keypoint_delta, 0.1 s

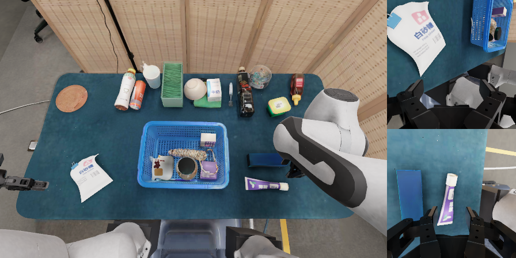R 336 678 131, 0 94 -33, 0 -33 -94, 44. L -507 671 67, 76 65 -5, 65 -76 1, 85. Camera 839, 0 92 38, 100 0 0

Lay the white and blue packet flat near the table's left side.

R500500500500499496500501504 L495503501503499497495505496
